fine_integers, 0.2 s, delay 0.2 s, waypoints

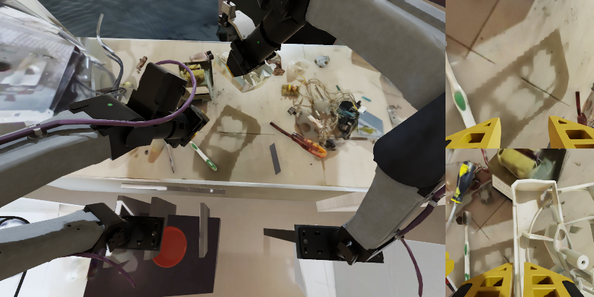R 389 8 176, 14 50 -86, 71 -65 -26, 3. L 265 96 99, 44 -36 -82, 51 -66 56, 32. Camera 28 18 540, 37 2 -93, 5 -100 0
38885,762,17552,-24809,-10001,-4502,347,26519,9603,9932,24357,8847,4056,3212

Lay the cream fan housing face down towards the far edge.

40981,-1137,10552,-26638,-14357,-6037,0,24472,10503,7432,27867,11392,3141,3248
